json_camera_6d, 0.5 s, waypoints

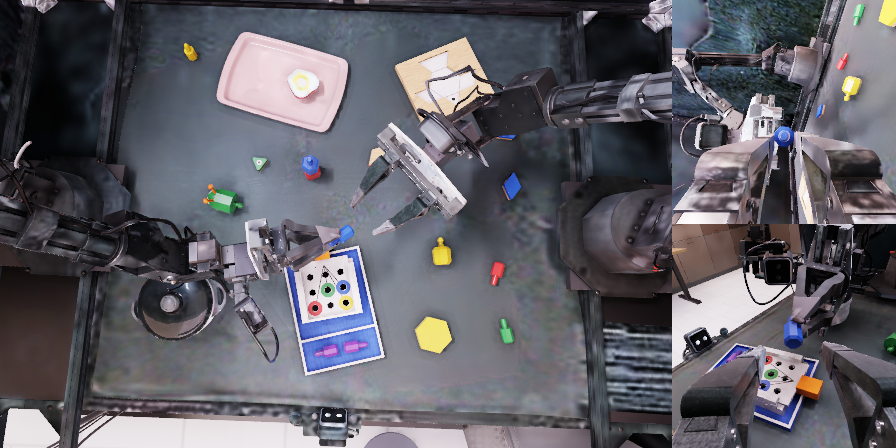R 45 -12 564, -78 62 -6, -62 -75 22, 42. L -5 20 566, 99 -12 6, -1 35 94, 16. Camera 708, 0 -15 -99
{"right": {"position": [0.045, -0.012, 0.564], "rotation": [-0.098, -0.208, -0.973, -0.619, -0.753, 0.223], "gripper": 0.042}, "left": {"position": [-0.005, 0.020, 0.566], "rotation": [0.129, 0.930, -0.344, -0.011, 0.349, 0.937], "gripper": 0.016}}

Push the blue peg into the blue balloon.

{"right": {"position": [0.045, -0.010, 0.573], "rotation": [-0.121, -0.229, -0.966, -0.612, -0.749, 0.254], "gripper": 0.041}, "left": {"position": [-0.005, 0.020, 0.566], "rotation": [0.129, 0.930, -0.344, -0.011, 0.348, 0.937], "gripper": 0.001}}
